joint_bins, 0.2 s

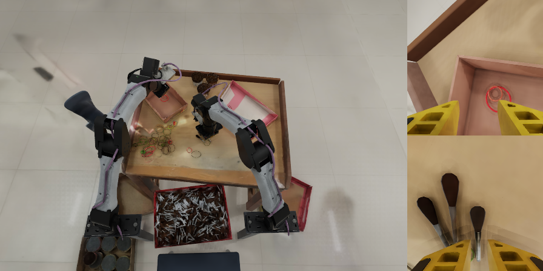R joints 32 133 107 -65 0 2, 376 -72 19, -1 0 -100, 51 -86 -1, 14. L joints -15 141 129 -40 0 30, 602 145 105, 60 -16 -79, -60 -73 -31, 33. Camera -107 -20 970, 46 -3 -89, -2 -100 2

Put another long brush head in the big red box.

128 129 128 129 128 129 38 128 128 128 128 128 128 87
